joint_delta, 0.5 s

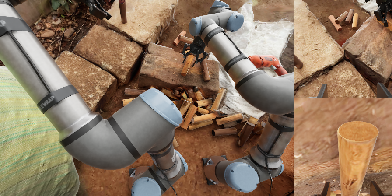R joints -80 -130 -64 -107 117 35, 607 -123 154, -54 37 -76, -55 -83 -1, 56. L joints -59 -119 -42 -117 56 104, 699 297 455, 19 -54 -82, -94 -33 0, 67. Camera 190 234 924, 29 -11 -95, -12 -99 7

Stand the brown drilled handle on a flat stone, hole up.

R495465619590359142500 L500500500500500500499
